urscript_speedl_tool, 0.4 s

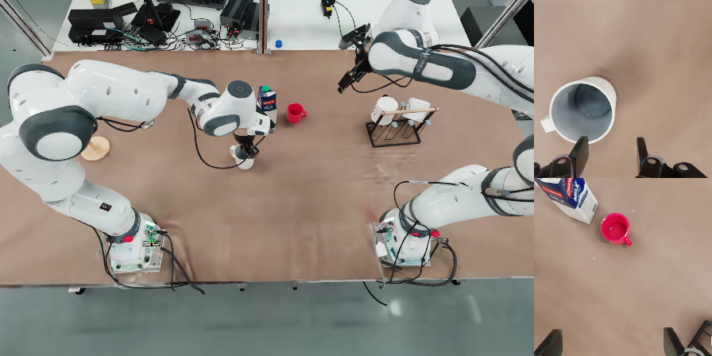R 298 776 710, -19 98 9, 74 8 67, 85. L -70 960 543, -1 100 -1, 62 0 -78, 43. Camera 1127, 1 91 41, 100 -1 0

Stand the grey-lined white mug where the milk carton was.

speedl(in_tool([0.000, 0.000, 0.000, 0.00, 0.00, 0.00]), a=5) # right
rq_move(0) # right
speedl(in_tool([0.001, 0.000, 0.001, 0.00, 0.00, 0.00]), a=5) # left
rq_move(124) # left
